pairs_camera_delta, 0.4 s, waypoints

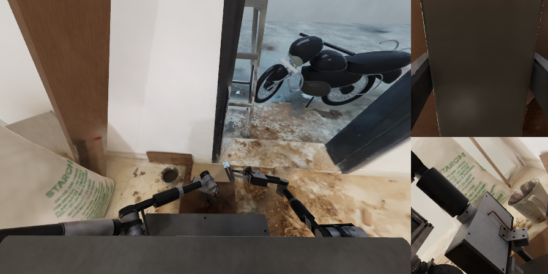R 175 213 824, -98 -17 -1, 1 -10 99, 75. L -6 378 941, -1 63 77, 93 29 -23, 45. Base. Camera 1020, 0 -63 -77

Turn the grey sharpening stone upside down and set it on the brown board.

R: position x=-13 y=-6 z=-2 rotation rx=+0.4 ry=-0.4 rz=+0.2 grip=-1 | L: position x=+7 y=-44 z=-26 rotation rx=+1.8 ry=+5.3 rz=-2.3 grip=-45 | base forward=+0 left=+0 turn_left=-0.1
